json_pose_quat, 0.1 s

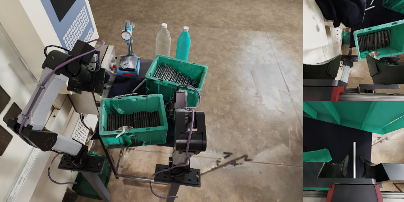R 319 -208 18, 67 -1 -75, -2 -100 0, 39. L 199 176 301, 47 2 -88, 2 -100 -1, 87. Camera -326 -149 956, 61 8 -79, 13 -99 0
{"right": {"position": [0.319, -0.208, 0.018], "rotation": [0.002, 0.934, -0.010, 0.356], "gripper": 0.039}, "left": {"position": [0.199, 0.176, 0.301], "rotation": [0.009, -0.970, -0.009, -0.245], "gripper": 0.087}}

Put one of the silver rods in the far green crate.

{"right": {"position": [0.309, -0.209, 0.007], "rotation": [0.002, 0.944, -0.010, 0.331], "gripper": 0.038}}
